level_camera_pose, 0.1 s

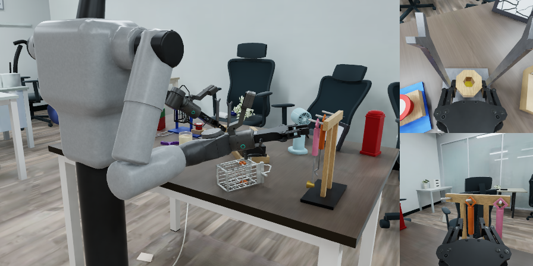R 288 232 915, 96 -22 -20, -20 2 -98, 32. L 90 363 1454, 72 57 40, 49 -1 -87, 48. Camera 417, 0 26 97, 100 0 0
R572558479596478480480502402032 L522591613572557540549499413048

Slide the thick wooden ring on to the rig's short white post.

L518586613574555538547498412004
